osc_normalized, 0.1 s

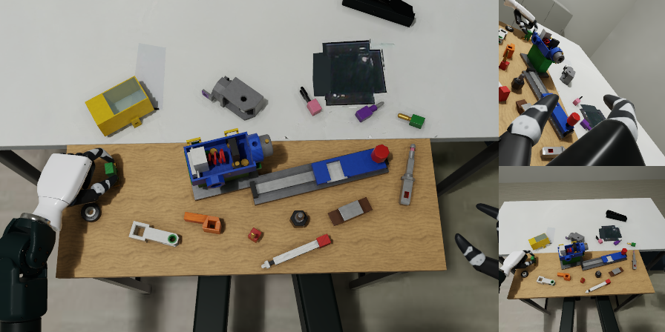R 337 -297 228, 55 83 -7, 69 -41 60, 48, tips 10 63 189, 26 128 188, 7 87 132, -14 98 127, -34 112 121. L 466 307 45, 37 -71 -61, 93 24 28, 22, tips 11 103 181, 1 134 195, 15 94 146, 37 102 140, 57 114 131. Camera 180 39 1017, 29 0 -96, 1 -100 0

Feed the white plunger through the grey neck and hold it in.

[0.002, 0.031, -0.029, -0.072, 0.035, 0.029, 0.24, 0.000, 0.000, 0.000, 0.000, 0.000, 0.000, 0.000, 0.000, 0.000, 0.000, 0.000, 0.000, 0.000, 0.000, 0.000, 0.000, 0.011, 0.083, 0.000, 0.000, 0.000, 1.00, 0.000, 0.000, 0.000, 0.000, 0.000, 0.000, 0.000, 0.000, 0.000, 0.000, 0.000, 0.000, 0.000, 0.000, 0.000]
